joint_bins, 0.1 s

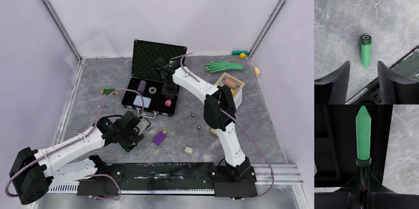R joints 38 131 118 -66 15 50, 381 -28 81, 31 -9 -95, -23 -97 2, 4. L joints -47 62 37 -47 0 2, 129 167 63, 21 -24 -95, -75 -66 0, 42. Camera -112 15 859, 49 3 -87, 1 -100 -3

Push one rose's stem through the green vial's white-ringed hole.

128 129 121 136 128 128 0 127 129 124 132 128 127 117
